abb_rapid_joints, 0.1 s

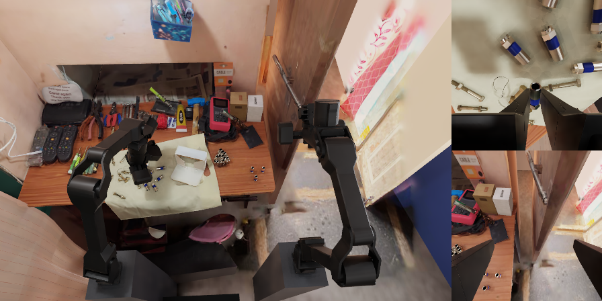R joints 0 69 73 -45 1 -1, 349 -312 281, 76 -2 -66, 0 -100 2, 86. L joints -15 119 88 -69 -16 52, 350 266 40, -9 30 -95, -93 -37 -3, 8. Camera -141 -42 962, 52 -3 -85, -5 -100 1
T_ROB_R: MoveAbsJ [0.3,69.5,73.3,-44.8,1.0,-0.9], vmax, fine, tool0;
T_ROB_R: g_MoveTo 86.0;
T_ROB_L: MoveAbsJ [-15.2,119.2,88.3,-68.7,-15.9,51.6], vmax, fine, tool0;
T_ROB_L: g_MoveTo 8.0;

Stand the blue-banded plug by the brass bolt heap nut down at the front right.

T_ROB_L: MoveAbsJ [-15.1,111.1,80.5,-61.1,-15.8,50.7], vmax, fine, tool0;
T_ROB_L: g_MoveTo 3.5;
